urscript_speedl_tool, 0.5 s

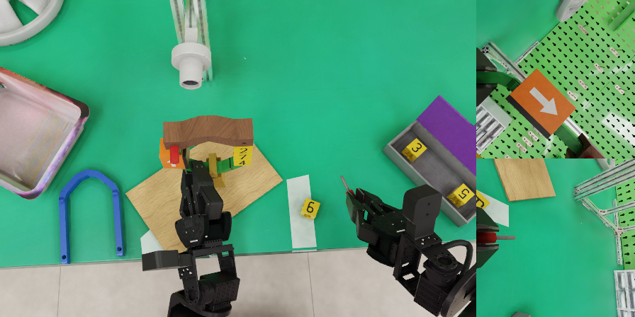R 219 882 227, -38 55 74, 92 20 33, 14. L -81 853 278, -19 -14 97, 71 -70 4, 12. Camera 978, 0 94 33, 100 0 0

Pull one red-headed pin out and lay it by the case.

speedl(in_tool([-0.057, 0.084, 0.038, -0.11, -0.10, -0.32]), a=5) # right
rq_move(255) # right
speedl(in_tool([0.000, 0.000, 0.000, 0.00, 0.00, 0.00]), a=5) # left
rq_move(255) # left
